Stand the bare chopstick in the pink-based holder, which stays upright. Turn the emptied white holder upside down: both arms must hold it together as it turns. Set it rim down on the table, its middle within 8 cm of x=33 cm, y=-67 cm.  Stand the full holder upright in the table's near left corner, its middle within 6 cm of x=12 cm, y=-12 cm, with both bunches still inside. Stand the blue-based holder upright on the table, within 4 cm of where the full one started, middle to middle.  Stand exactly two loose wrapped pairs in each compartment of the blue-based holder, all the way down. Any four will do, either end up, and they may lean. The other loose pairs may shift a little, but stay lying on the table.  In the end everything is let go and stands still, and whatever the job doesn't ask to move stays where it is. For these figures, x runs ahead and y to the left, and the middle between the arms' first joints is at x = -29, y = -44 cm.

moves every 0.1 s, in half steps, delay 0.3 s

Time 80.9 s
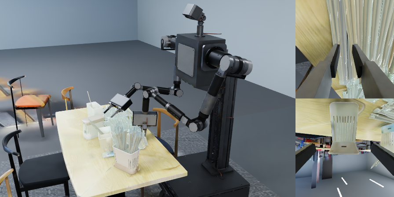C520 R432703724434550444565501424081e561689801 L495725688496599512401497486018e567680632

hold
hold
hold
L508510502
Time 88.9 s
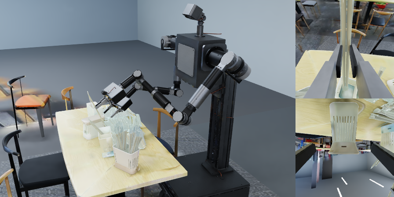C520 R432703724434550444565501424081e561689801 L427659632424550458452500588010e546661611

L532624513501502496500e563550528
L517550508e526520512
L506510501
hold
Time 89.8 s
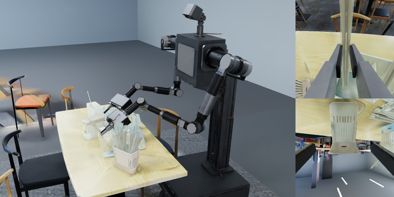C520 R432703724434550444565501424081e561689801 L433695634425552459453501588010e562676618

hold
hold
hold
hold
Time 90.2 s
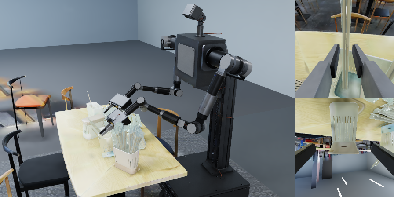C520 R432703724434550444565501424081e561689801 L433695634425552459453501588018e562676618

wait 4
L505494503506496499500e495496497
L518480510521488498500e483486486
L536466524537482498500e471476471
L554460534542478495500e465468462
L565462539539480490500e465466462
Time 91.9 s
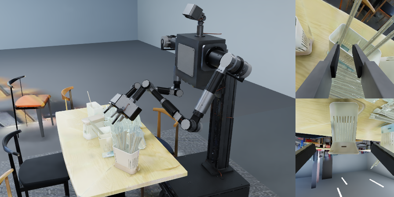C520 R432703724434550444565501424081e561689801 L451685644438572470434473570018e553668609

L517530518513490495500e506508511
L531556535527482488500e510514521
L548576553537476481500e516520532
L563588569542468476500e520526539
L576594582545462473500e523526546
L587590591546458469500e526528549
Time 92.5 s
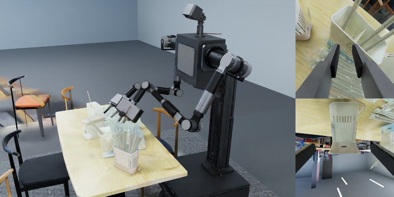C520 R432703724434550444565501424081e561689801 L457696651448582477423467555018e555670613

L592582594543458464500e526526549
L592568594538460465500e526522549
L587552589532462466500e525520544
L576538576525468469500e520514539
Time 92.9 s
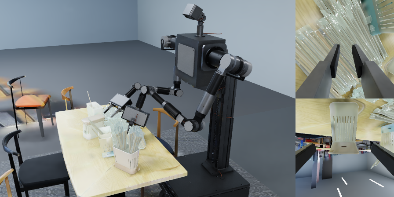C520 R432703724434550444565501424081e561689801 L476716671475597496404476516018e560675622

L557524557517476477500e516510528
L534514534509488486500e511506517
L512504511503496495500e503502507
hold
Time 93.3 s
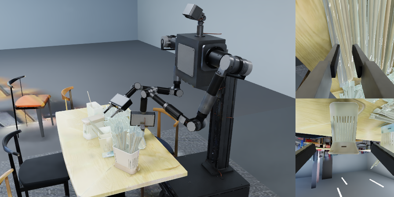C520 R432703724434550444565501424081e561689801 L492725687496599512401497488018e564679630

hold
hold
hold
L506510501
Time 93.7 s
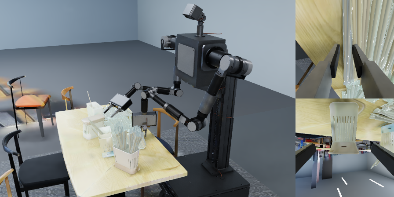C520 R432703724434550444565501424081e561689801 L494726688498599513401500486018e566679631

L512518501
L514520501500498500500
L512518503
L506516501
L502514498
L506506499
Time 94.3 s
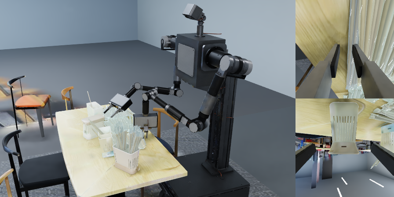C520 R432703724434550444565501424081e561689801 L496730689498599513401500485017e568681631

L512502501
L514504501
L514502503e516508512
L510502500e514506511
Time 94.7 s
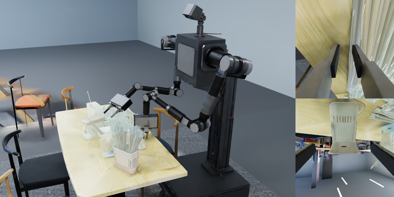C520 R432703724434550444565501424081e561689801 L496730689496599514401499485017e569681631

L506496501
L502486500
L494482499
L484480499
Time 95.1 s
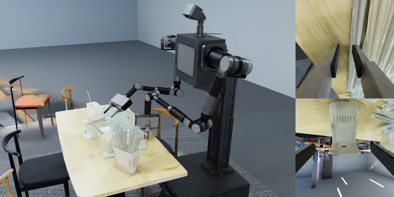C520 R432703724434550444565501424081e561689801 L498730689497599514401499485017e571682632

L486486499
L494494499
hold
hold
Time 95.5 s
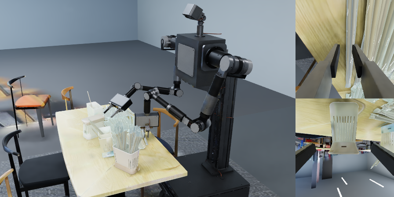C520 R432703724434550444565501424081e561689801 L497727689498599513401500485017e569681633

hold
L494510501500496500500
L490520500500494500500
L496512499
L500510500
L500518500
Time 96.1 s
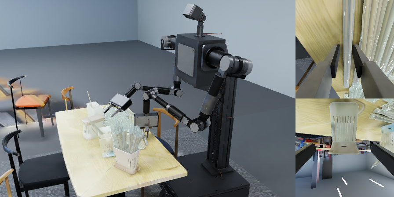C520 R432703724434550444565501424081e561689801 L496729689498599513401500483017e569681633

L500514498
L500508498
L500504500500500500495
L502502500500500500495
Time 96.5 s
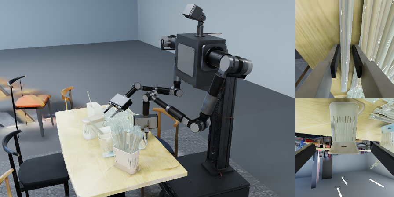C520 R432703724434550444565501424081e561689801 L496731689498599513402500482017e569681633

L500502500500500500494
L504504499500500500494
L504502499500500500495
L502502498500500500495
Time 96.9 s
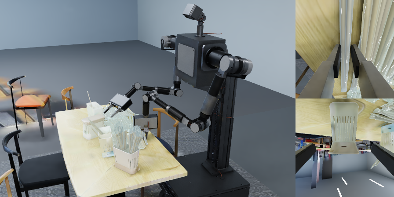C520 R432703724434550444565501424081e561689801 L496731689497599514402500482010e569682633

L502502498498500500495
L502500500498500500495
L500488500500500500506
L500478500
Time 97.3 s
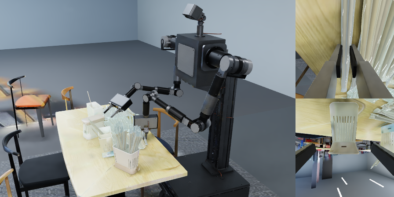C520 R432703724434550444565501424081e561689801 L496731689497599514402499482009e570682632

L500474500
L500472500
L498472502
L498472502
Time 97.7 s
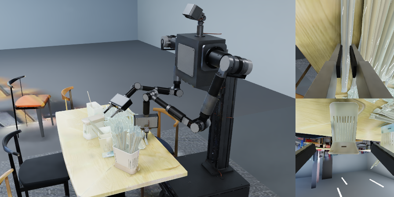C520 R432703724434550444565501424081e561689801 L496728688498599513402500482009e569681633

L498482500
L500494500
hold
hold
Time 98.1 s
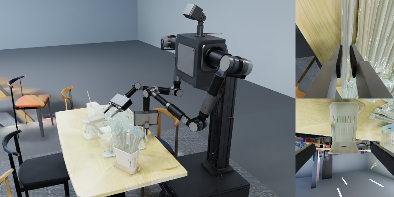C520 R432703724434550444565501424081e561689801 L496723688497599513402500482009e567680633

hold
L496500499e498500500
L485496493499506504500e497498495
L473492484497512512500e494496489
L460488475494516517500e492494482
L448482466492522519500e486492479
L437474462489526522500e483490476
